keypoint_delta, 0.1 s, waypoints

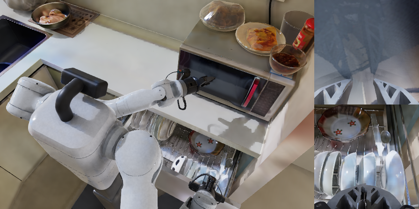R 223 1030 308, 31 76 57, 88 0 -47, 0. L 248 785 706, 88 17 45, 36 -85 -38, 25. Camera 951, 0 81 59, 100 0 0

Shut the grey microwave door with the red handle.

R499497500499501498499502498 L496502497503496495500504498
